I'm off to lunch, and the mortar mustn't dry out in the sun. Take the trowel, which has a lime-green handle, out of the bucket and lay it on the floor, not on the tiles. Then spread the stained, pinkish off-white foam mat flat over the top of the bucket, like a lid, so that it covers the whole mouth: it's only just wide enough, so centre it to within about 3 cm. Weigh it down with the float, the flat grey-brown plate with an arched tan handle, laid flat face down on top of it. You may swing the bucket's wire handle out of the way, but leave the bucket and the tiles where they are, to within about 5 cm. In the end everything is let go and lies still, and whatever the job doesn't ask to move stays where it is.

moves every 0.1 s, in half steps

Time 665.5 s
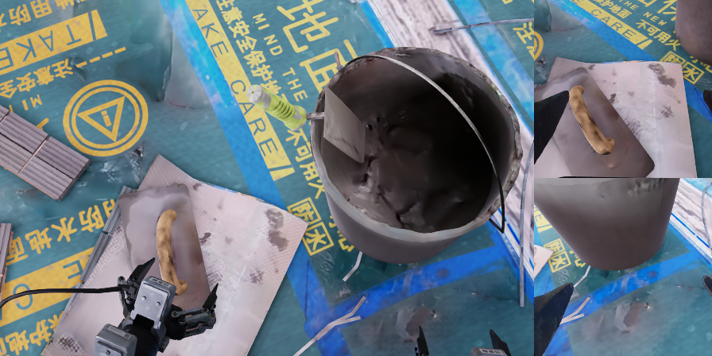C570 R569741284502560580600502496102e570664139 L471739304530558576593499464102e415663170

R502476520506500499460 L519492523502492491474
R506452540510502498460 L535484546504484481474
R508420566518502499460 L561472572507474470481e547564534
R509402580522502498460e517528527 L569468587510468466495e554574547
R512394585524502497460e521536535 L583464594511468461500
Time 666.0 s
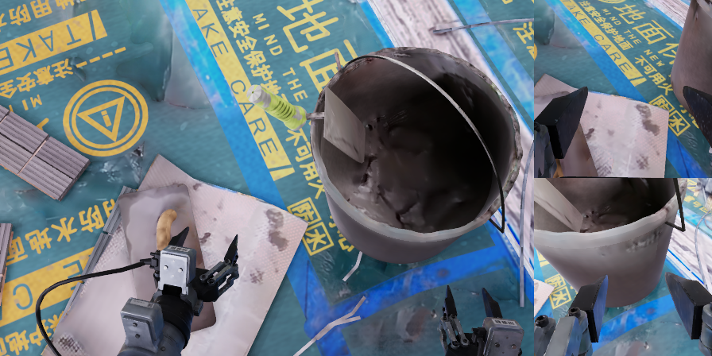C570 R571728295505552585600501494049e570667142 L480734317526549583596482480076e424673175

R509390588524500497460 L583466594511468459500
R507400580522502498466 L582464598511466459500e592570566
R505440548514502497480e509524527 L550482558506480477500e525544556
R499480515504500499494e508508509 L524494518503498493500e480518534
R501464528508500499500 L532488539503486485500
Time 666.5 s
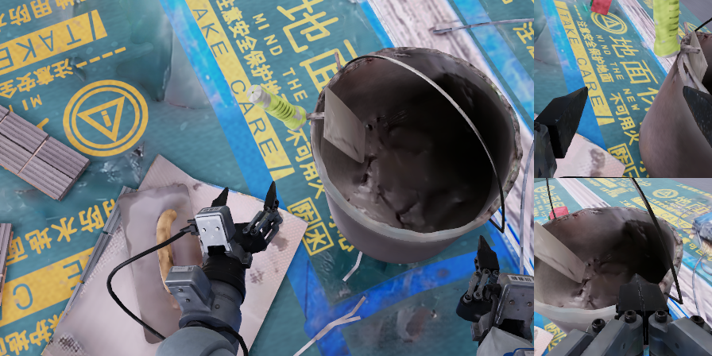C570 R573710310506539592600500493000e573674149 L494728335517537591591458500076e438687187

R501464528508500500500e506516519 L532484541503486485500e523528545
R501476516e504508511 L528490519502496491500e483518540
R500486510502500500500 L524492532504488489500
R500486510e506506509 L530490531504490487500e514520540
R500488508e505502505 L523492514503498493500e481514538
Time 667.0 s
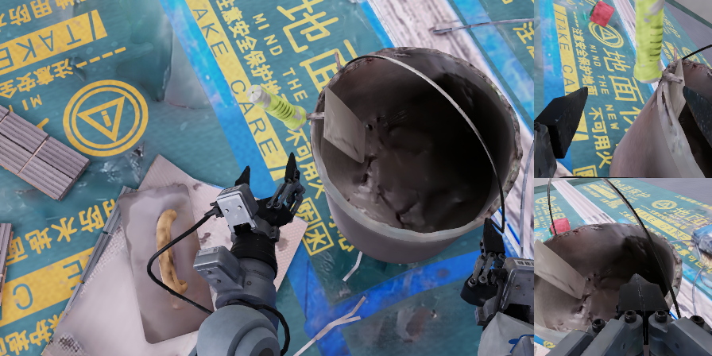C570 R574705314507536593600500493000e574677152 L501725342512533594585447507076e443692196

R498486513504500499500 L524490532504490489500
R500486510 L538484542503486483500
R499492506 L537484536503490485500e517520556
L513496516501494494500e486512541
L509498506
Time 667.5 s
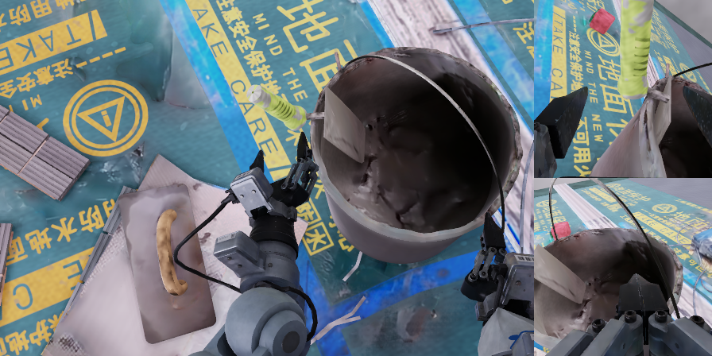C570 R573703315507535594600500493000e574678153 L506723349507530595579440513076e445696206

L504500501
hold
hold
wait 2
R506490511496500501500 L502508522507504503500
R512478522490500502500 L503516546511510504500
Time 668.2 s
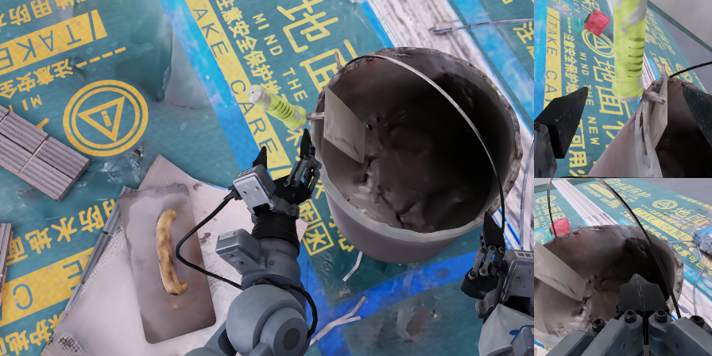C570 R574704316507538592600500493000e576679156 L507724352510527596580440509076e444696209

R522456539488500500500 L501528567511512506500e457512584
R528446550488500500500e547542585 L499528578512510508500e456510600
R527448554490500500500e631508597 L509518568509508506500
R522456553489498498500 L512514553
R509480547491496496500 L508510531500500500460e486500554
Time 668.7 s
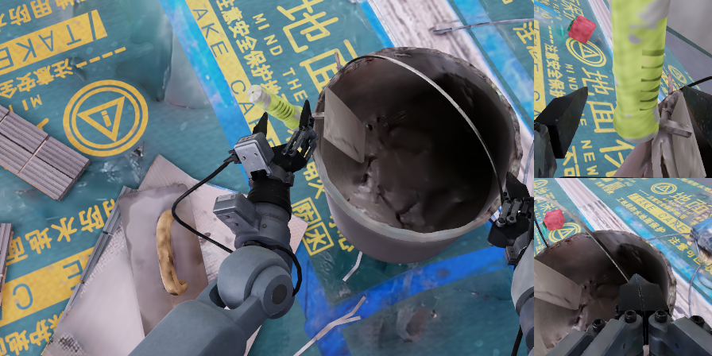C570 R579694327506549587600502492000e598682176 L507729367514521597582442501070e438698226

R505498546495498495500e577482573 L503504518500500500460e474496548
R497518539e545490553 L505500505502502502460
R497522535 L504500501500500502460
R496522521 L504502499500500500466e482496522
R499514515e532482520 L502502500500500500472e477494527
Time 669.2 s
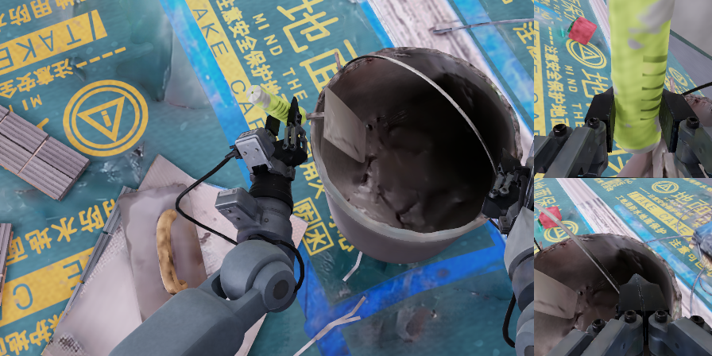C570 R579697335506550586600500493000e607680187 L508729369514521597582442501029e434697232

R499508506e533478514 L504500499500502502472
R502504502 L504502499498502500472
hold
hold
hold
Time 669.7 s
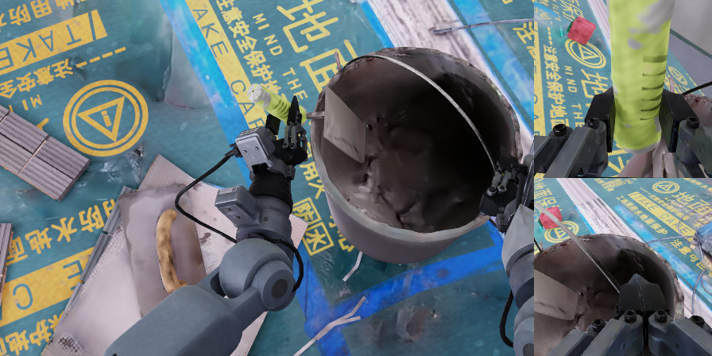C570 R578698336506550586600500493000e611678189 L508729369514521597582443500029e433697234

hold
hold
hold
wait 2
L497488496501504485490
L493476495504506469490
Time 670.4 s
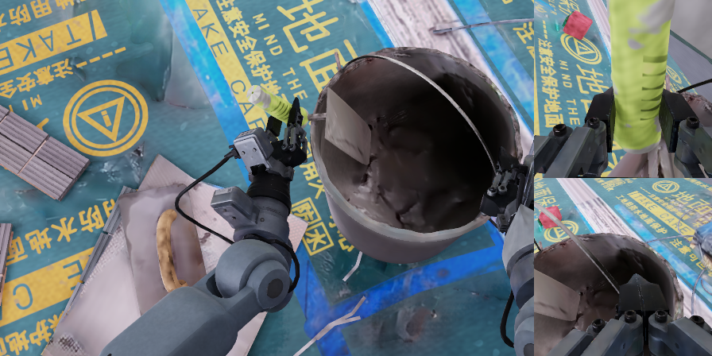C570 R579698336506551586600500493000e611677189 L509729368519521596577437499029e431696234

Re534472510 L483454497507510454490
Re545464514 L474436505512510445490e459488479
L463428509513508442490
L466436504509510441490
Re538466515 L442452505501502451490
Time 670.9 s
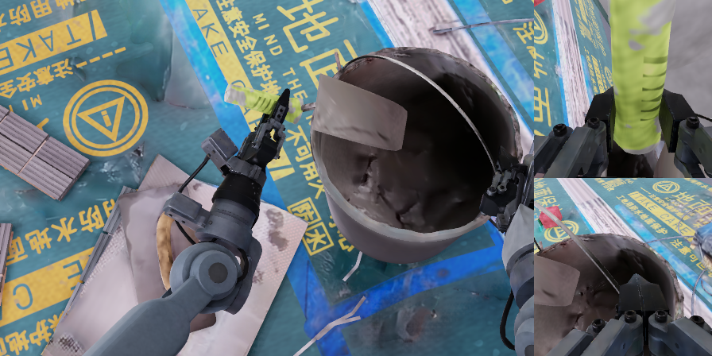C570 R578698336506550586600500493000e616674191 L505718366535503594536407490029e423694227

Re548456517 L418464509495496462490
L388478511485488472490
L366488513476484482490
Re531468514 L358494513473482485490
Re536462518 L360492514473480487490e471480463
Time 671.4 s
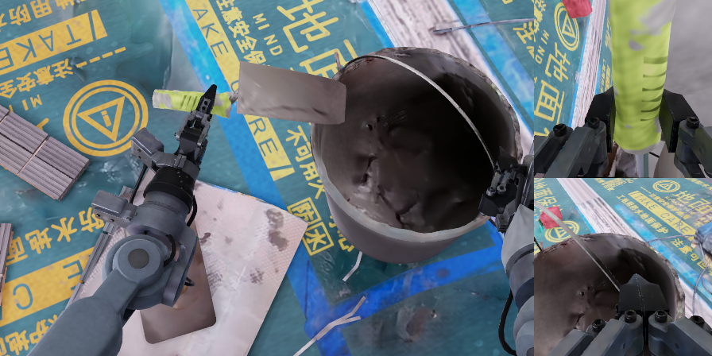C570 R578698336506550586600500493000e622668194 L477720367526518595515402514029e414690220

L390514521471480485490e499496482
L414534531466478484490
L461568542462476481490
Re525472512 L490584555460474481490
Re525472514 L513600557455474480490
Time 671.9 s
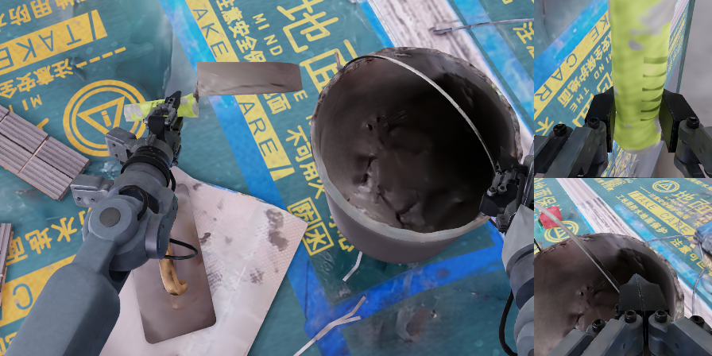C570 R579698336506551586600500493000e625665195 L465737372515547587496412548029e419692223

L515606558455474478490
L518608562455472478490
L514612561453472478490
R498504502 L516610560453474478490
R499506504e512486512 L509610559455474480490
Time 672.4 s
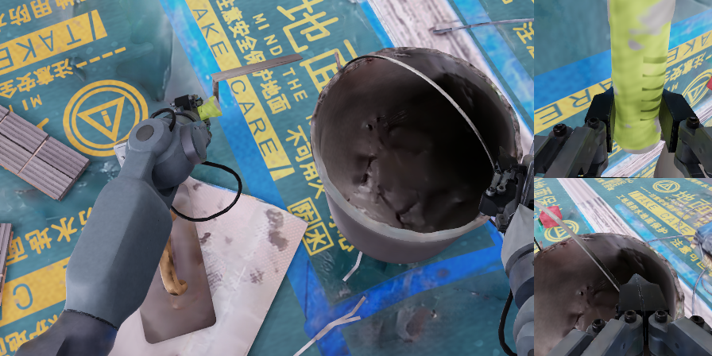C570 R578698336506551586600500493000e626663196 L472770385510580559465448578029e441695253

R494508501e510488512 L509600549465478486490
R489510496 L509590537473484489490e546454611
R484508491502500500500 L508572523484490493490e527464578
R480504490 L501556514494496501490
R479504488 L508534509
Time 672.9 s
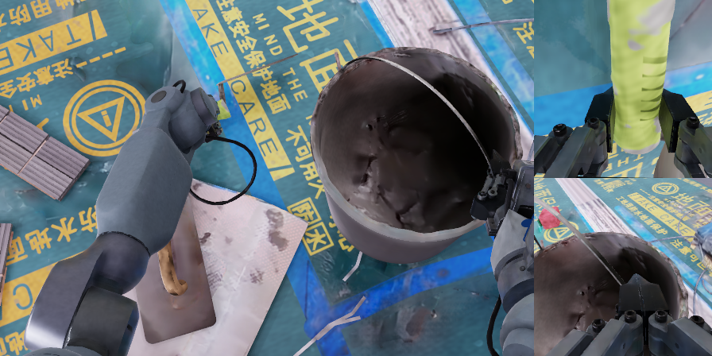C570 R576700335507549587600499492000e627663197 L474790390511588545455463582029e451687274

R484504489 L509520506
R491504494 L502502512
R500500500 L500500500500500500490
R500500500 L500500500
hold
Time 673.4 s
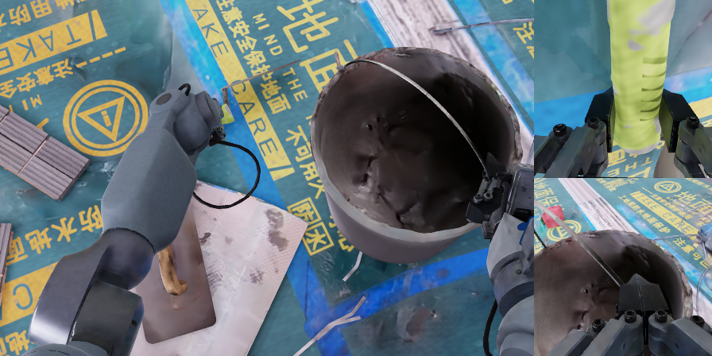C570 R575700334506550587600500493000e626663197 L475792390511589545456464582029e452687276

hold
hold
hold
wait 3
R483506487502502500500 L498496500502500500522
R466512474504502499500 L498494500502500500522
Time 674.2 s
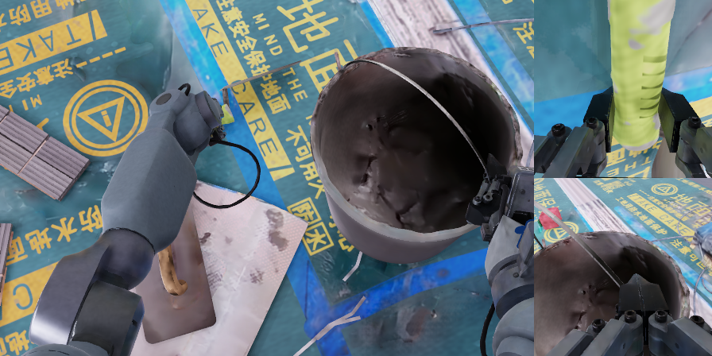C570 R574700333508548587600499491000e625664197 L475792390511589545456464582037e451687275

R438528455504502501500 L497476494500500500519
R429538446504502501500 L493464485500500500506
R422552442503502504500 L488440472503506506521
R428558444502502502500 L487426454504510509520e428526434
R437572449502502502500 L488424435510524520514e410522422
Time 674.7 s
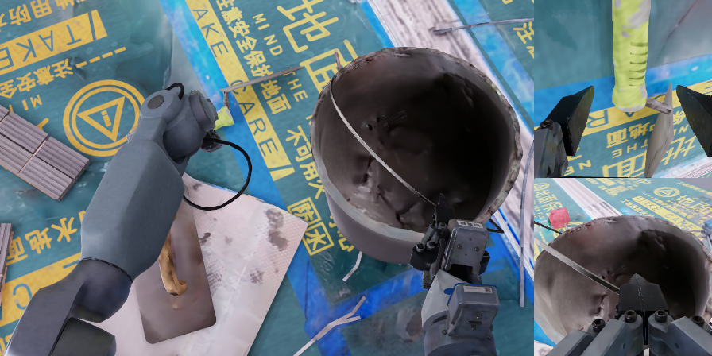C570 R559709322511542590599499488000e617673192 L472779383508589546462460583068e441691264

R444578454502502502500 L487430421514540530500
R456582462502504500500 L493444401513548536500
R465580468e452532474 L487448399516552542500
R475574476502502500500e459524477 L492454394516554544500e411486415
R484566483 L493462387514554542500e417478416
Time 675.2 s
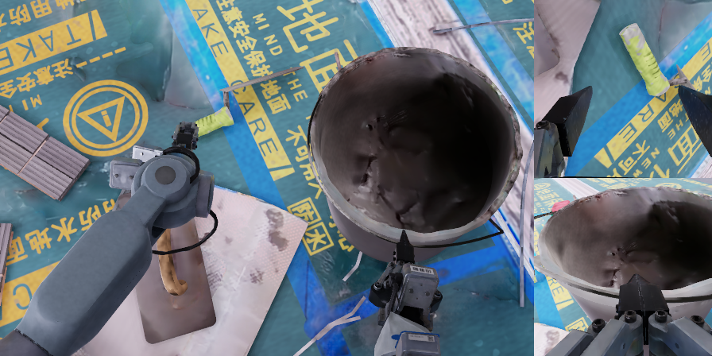C570 R550726314513539591599500486000e607680187 L466766361498582557516444581069e417690245

R490556488500502500500 L494476381514552540500
R492546491502502500500 L483486381514552542500
R493532495 L486500374512552542500
R495524495 L486506372512552542500e427446437
R496508499 L485516368510552543500e439446436
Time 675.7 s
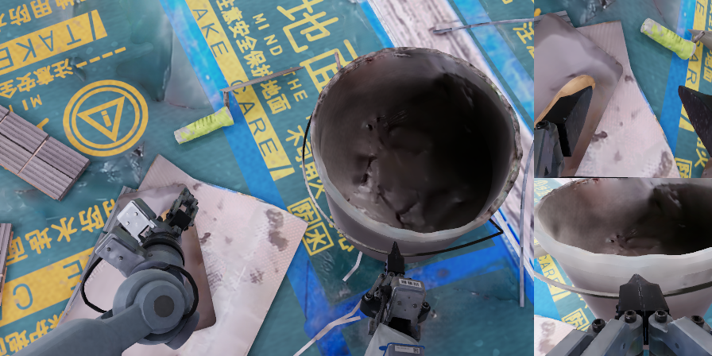C570 R549734313514538591599500485000e604682186 L460762334496571571570452552069e396678229

R496504499 L482524365510550541500
L481532377509544537500
L480542386506538533500
L484538417504526522500e487482464
L487532441501516514500e498492466
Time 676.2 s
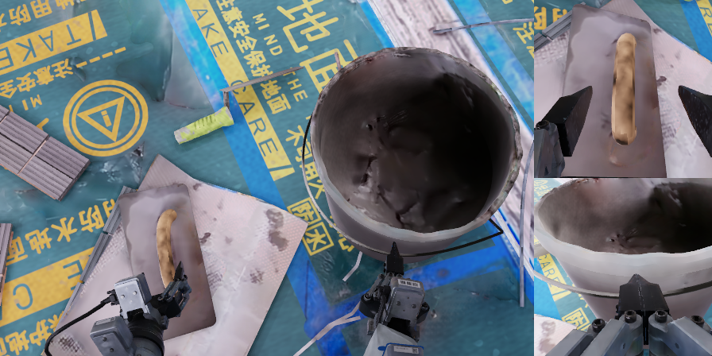C570 R548734313514538591599500485000e604682186 L456769309502564577594472521069e387669220

L491516473499504506500
L494506489
hold
hold
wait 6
R493494485497498507500
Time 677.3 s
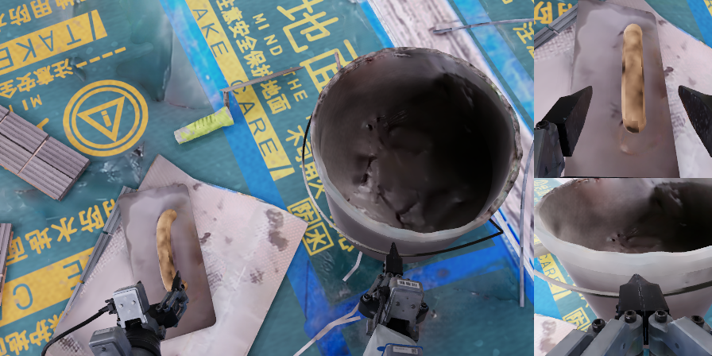C570 R548734312513538591599501485000e604681186 L455770307501564577594474520069e388669218

R487490472494496513500
R474500460487492529528
R463510456483488540528
R454528462481484548522
R447546467478482553507
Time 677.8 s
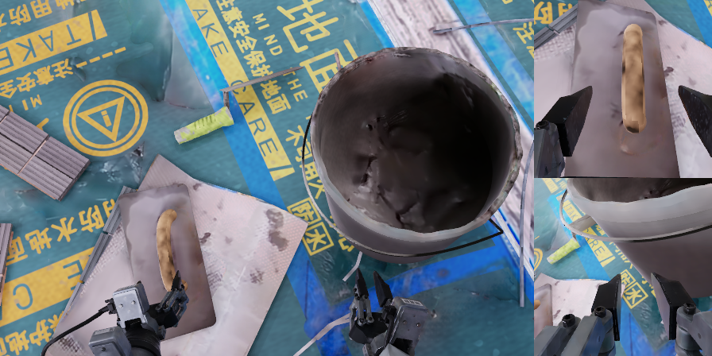C570 R538738303491551586595529492026e611675182 L455770307501564577594474520069e388669218

R448558473476482554500
R448566475476482554500e510492500
R451574477477484551500e496506503
R452584473477486551500
R445592466477484551500
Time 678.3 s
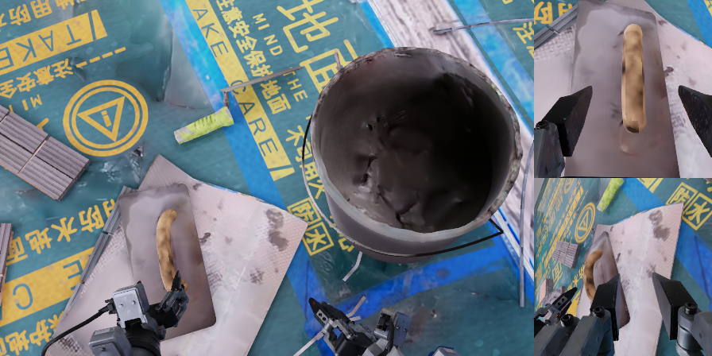C570 R520754295450552569569572496028e613674183 L455770307501564577594474520069e388669218

R444598464477484549500
R442604462476484545500
R445604466476484543500
R457598480482490532500
R470596491487494519500e426552549
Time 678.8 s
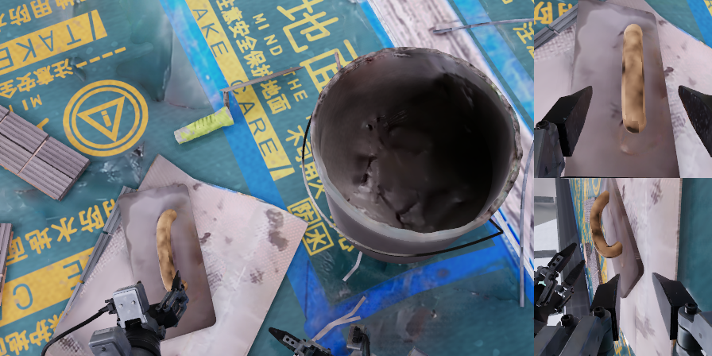C570 R502778285421535550533594488028e599687194 L455770307501564577594474520069e388669218

R480576500494496509500e438538538
R492558510
R502536512
R499518506
R501506506
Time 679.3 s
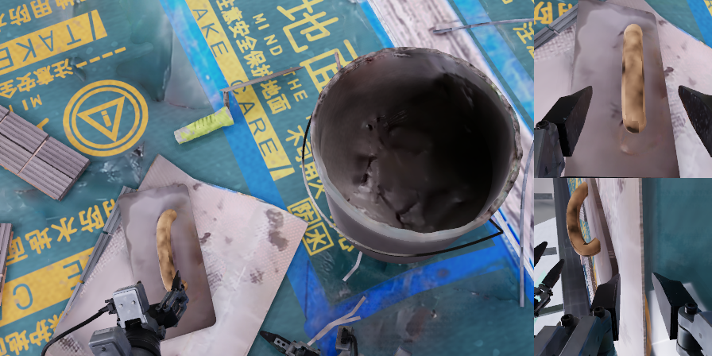C570 R500789286419534549531594486028e589693200 L455770307501564577594474520069e388669218

R501502504
R501500504
hold
R501498504
R501498504
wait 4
R500502502 L501514518
R498506502 L502528534
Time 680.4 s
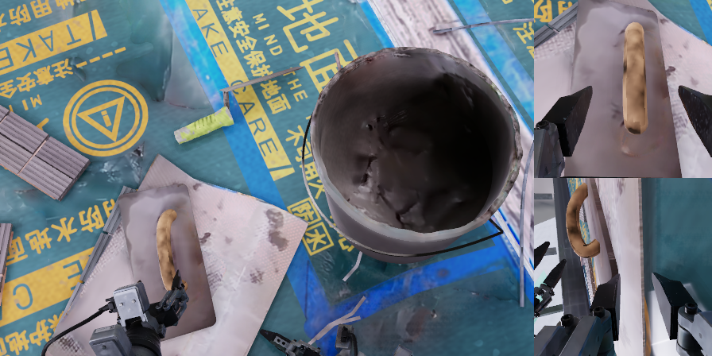C570 R500789287419534549531594486028e589693201 L455771308501564576594474520069e388669219

R493508503 L502540555
R487508505 L502548563
R480506510 L499544561
R476504515 L498538553
R476502515 L499526535e523522506
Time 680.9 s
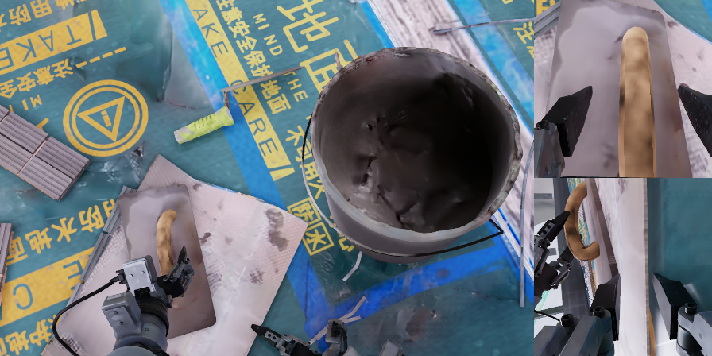C570 R495790289419533549530594486028e586694203 L455782321501564577594474520069e395677224

R478504512 L500516522e518516499
R483504509 L502508510500500500460
R489502506 L503504504500502500460
R496502501 L505500505502502500460
L503500504502500500461
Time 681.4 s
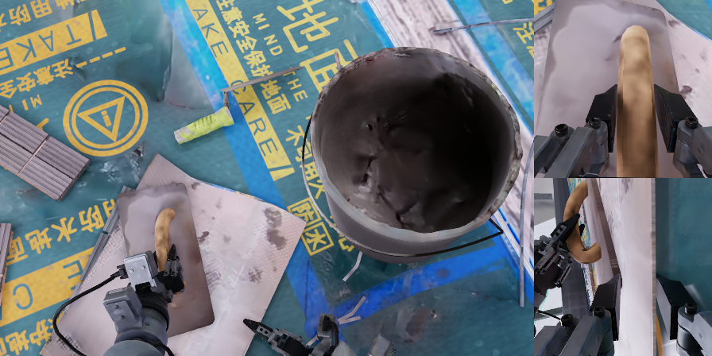C570 R492790291419533549530594486028e584695205 L455783323501564577594474520026e397679223

L503500504500500500472
L505498503500500500477
L504498501500500500477
L502500502500500500477
L502500502
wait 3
L500472500
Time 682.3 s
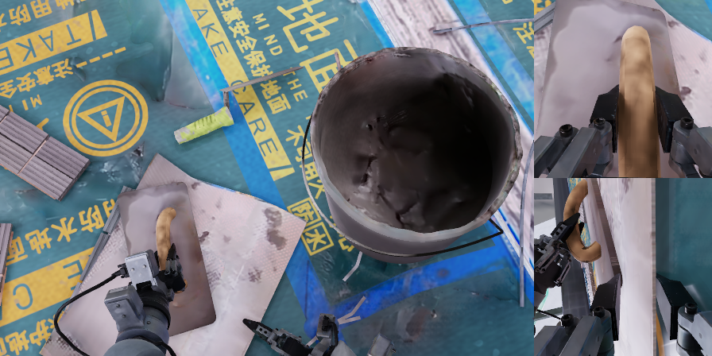C570 R492790291419533549530594486028e583695205 L455783323501564577594474520024e396678224

L498442502
R500500500 L489408518502502498490
R500498500501500504500 L480390532502504498490
R498492500503500507500 L465380551
R496486503504500511500 L461380562504506499490e444430517
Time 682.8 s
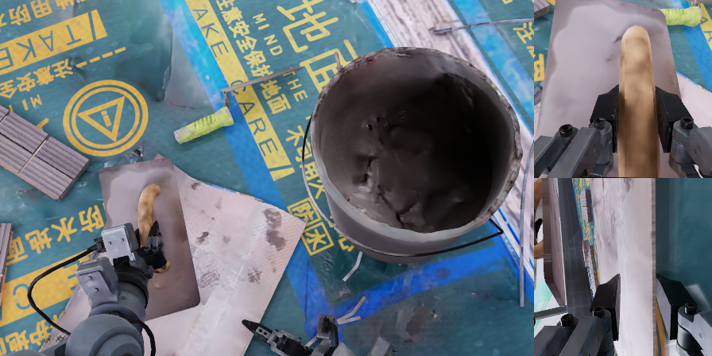C570 R492789291419531549528595487028e583695205 L450764328502565576595474519024e386667226

R493484507506500511500 L454378570504506499490e445424519
R494486509506502511500 L450378571504506499490
R495490507504502509472 L453376572504508499490
R497492505503500506472 L452378570504508499490
R499490506503500506482 L451378573504506501490
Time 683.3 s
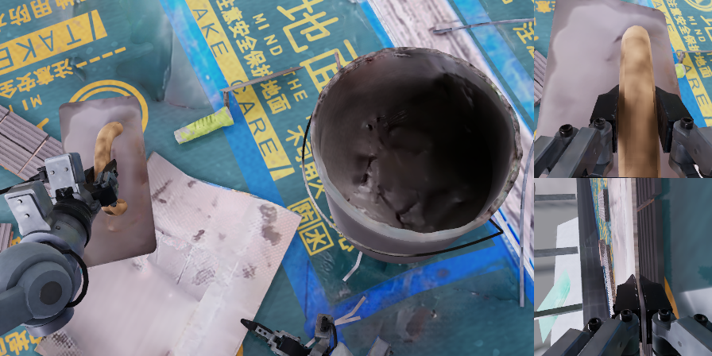C570 R490786292416521551519598491003e580696208 L436733346507565576595474514024e372642235

R501490506 L450380571504506501490e469382541
R502482502503500507500 L452380570504508501490e477342563
R502466502507500513500 L459392565502508502490
R504478501503500507498 L474426546503506504490
R503468504504500509498 L463432540502500500490e499546439
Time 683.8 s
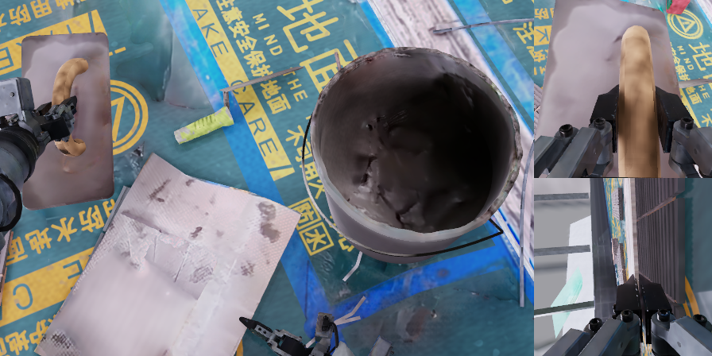C570 R489781292415514551513599494003e580696208 L427710359511565575596474508024e367622240

R503446504507500517498 L456420549502502500490e501542453
R504450501507502515498 L463420554506502499490
R504466501504502511498 L475438541506500499490
R504480501503500506498e509498504 L489474516
R505492503e509498506 L496486509
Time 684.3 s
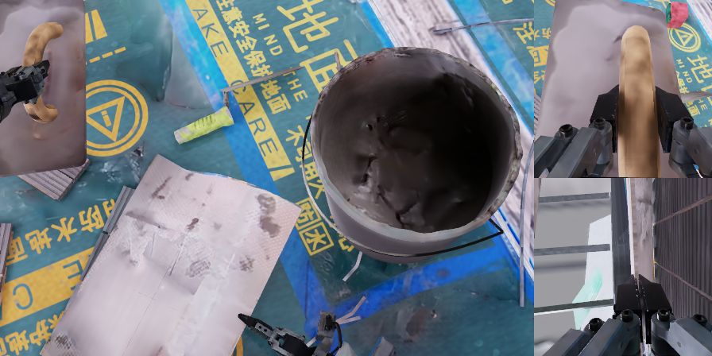C570 R489773292414505551504600498003e581696208 L421698366512564575596474507024e367627234

R505496503 L501492504
R503494504 L501492504
R505494505 L501492504
R505494505 L501496504
R505496503
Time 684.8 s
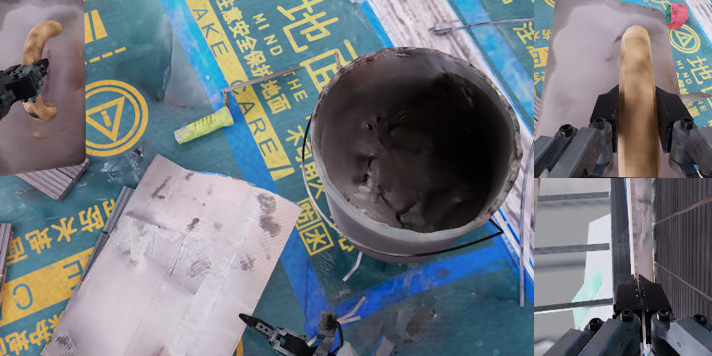C570 R489772292414505551504600498003e582696208 L420698367512564576596474507024e367627234

hold
hold
hold
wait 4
R493468497500498502498
R485436495501498506498
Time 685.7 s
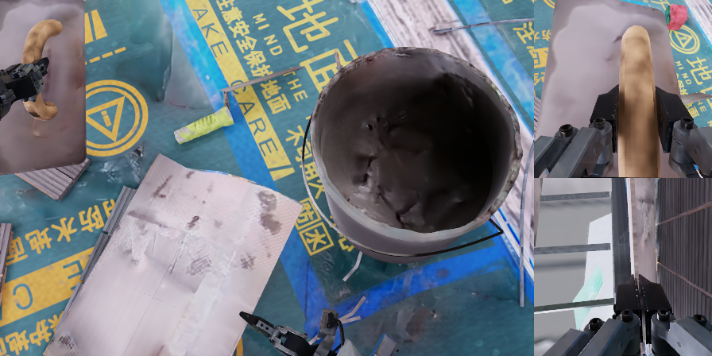C570 R490771293414505551504600498003e583695207 L421697367512564576596474507024e367627234

R474398491504496509498
R466376484504492509498
R471360487504494509498
R476354490504496509498e536476442
R489356494503500507498e531474439
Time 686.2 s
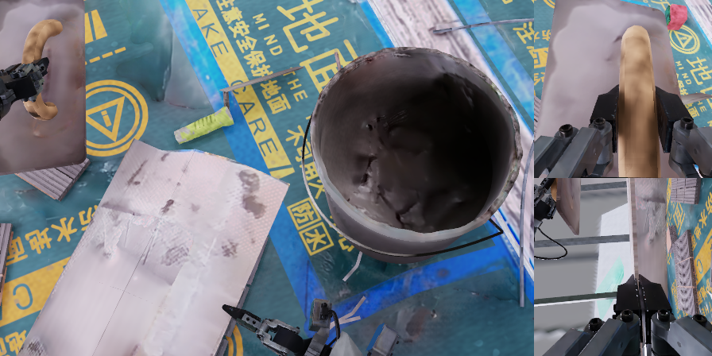C570 R484739291412498548498600500003e595689195 L421697367512564576596474507024e367627234

R504362501505506505498
R539384511503514504498
R563402521503518504498
R595430531502526500498
R613444539500530500498
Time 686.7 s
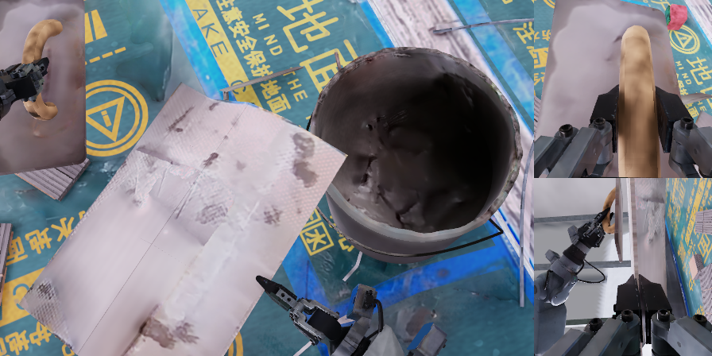C570 R501714297422495562496600503003e605680182 L421697367512564576596474507024e367627234

R621452538500532500498
R622452542500532500498e517462448
R620460540500532500498e507468452
R622466544500532500498
R618486545498530498498 L504500499
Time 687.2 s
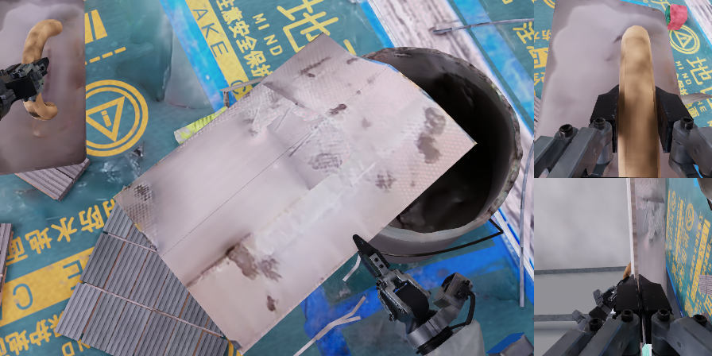C570 R532704309443495582497600503003e610671172 L421697367512564576596474507024e367626235

R615500547497530496498 L508500499
R613512550497530496498 L530500498
R616520551498530498498e480512492 L553502498
R611528548496528499498e475520495 L584504494500504500490
R604532541495526497498 L598508491
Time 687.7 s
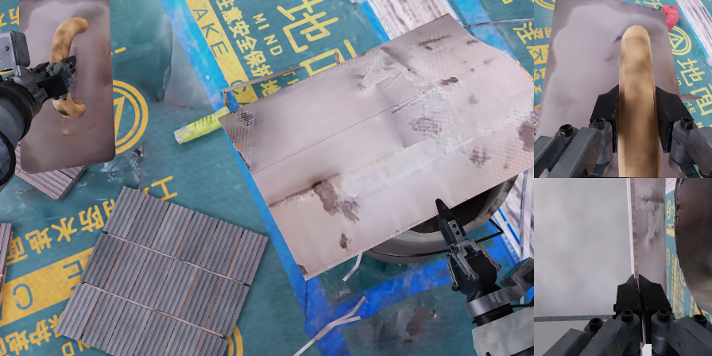C570 R561707321466498594499600502003e608672170 L433697368512563577596472507024e369615248

R578546526493518497498 L606510490498506502490
R554558514493512497498 L605516486497508505490
R526568499491506496498 L609520483496508503490
R512572490489502496498 L612514487498506502490
R504564487489500498498 L602512491
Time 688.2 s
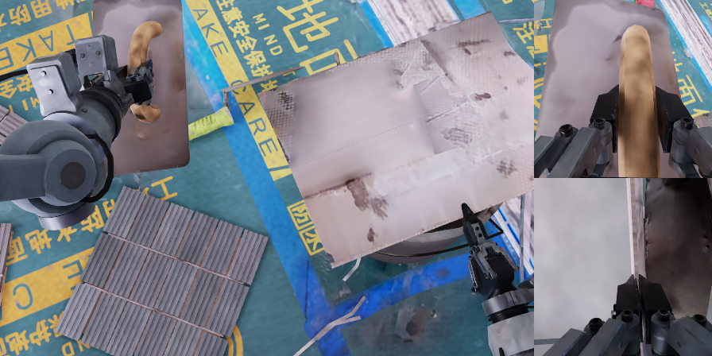C570 R571720323473505596502600495003e606674172 L459699367514563576596474504024e384594280

R502554489491500498498e483512497 L594510490
R499536494493500497498e483510497 L564508494
R501524496 L546506495500504498490e519516523
R501514496 L516506497e501516504
R499510496 L502504498
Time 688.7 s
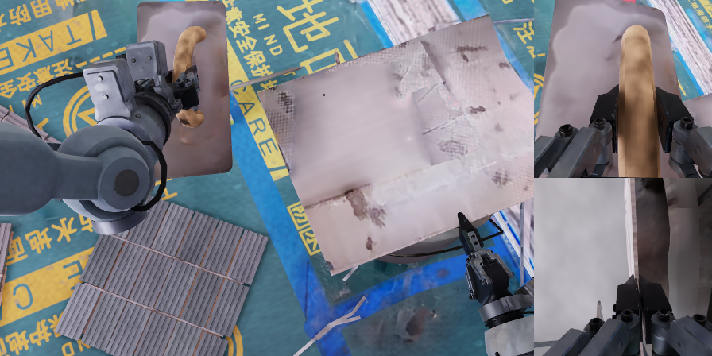C570 R571726322473509596503600492003e604675172 L472700366516563576596473502024e393594291

R497506496 L496502501
R498506498
R498506498
R498506498
R500502498
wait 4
R500498500500500500516 L532506496
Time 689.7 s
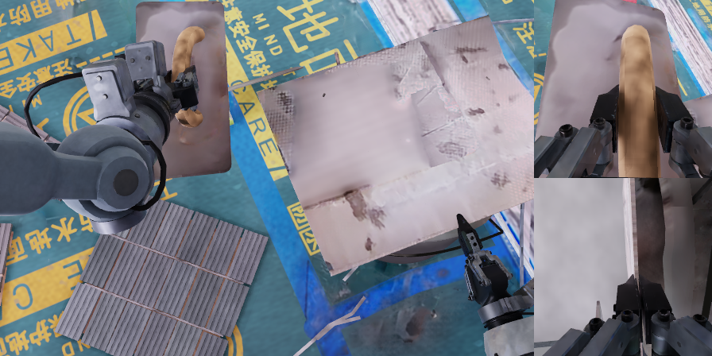C570 R571727322473509596503600492003e604675171 L472700366515563576596474503024e394595292

R500496498500500500516 L564510494
R503494485500500500513 L608514490
R509492474 L624518489e592542574
R517490450 L638520486e597558569
R520486435 L638522486
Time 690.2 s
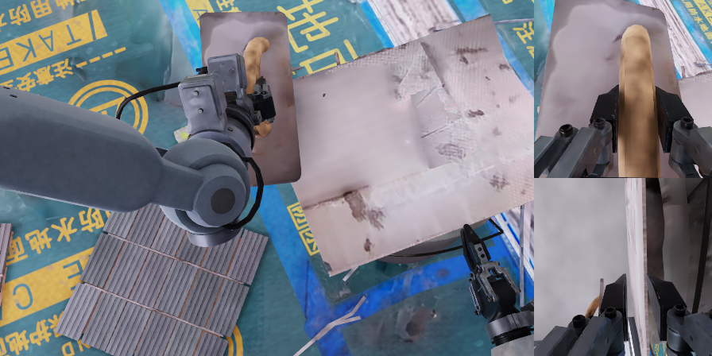C570 R573725314473509596503600492017e606670167 L499704363515564576597474503024e415603308

R521480427 L638522488
R519470429 L637520490e608564541
R513472449 L635520491e601574530
R508480466e501470471 L636524488
R505488485e495488485 L634522489
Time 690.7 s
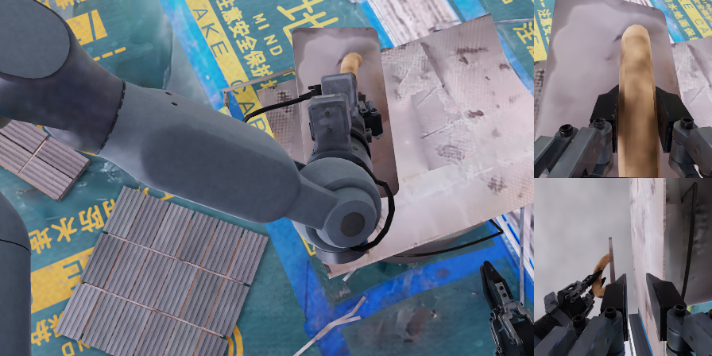C570 R577720301473509596504600491017e609659158 L533709360516564575596474502024e444616317

R503494495 L627522492
L609530495e590562493
L593536497e573568486
L564546496
L550544497
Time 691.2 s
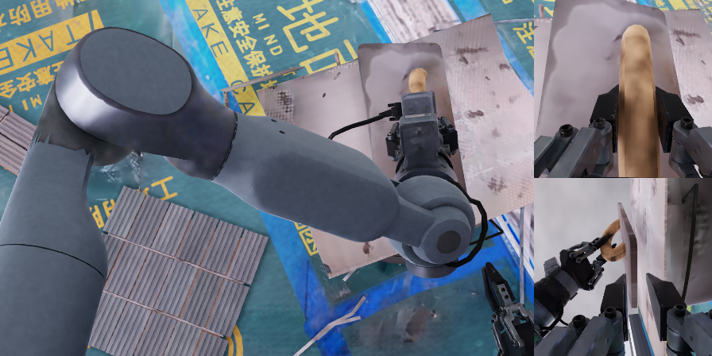C570 R577720301473509596503600491017e609659157 L557718358516564576596473502024e465629315

L529538501
L518530501
L508520499
L504512497
L504506497e496512499
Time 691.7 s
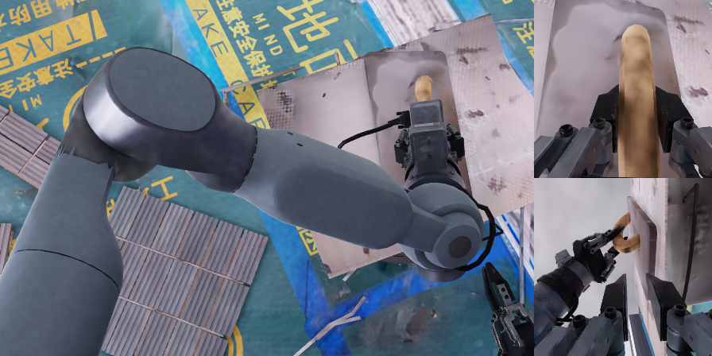C570 R577720301473509596503600491017e609659157 L560723359516563576596473502024e469633313

L504504497e496510499
hold
hold
hold
hold
L500500500500502500537
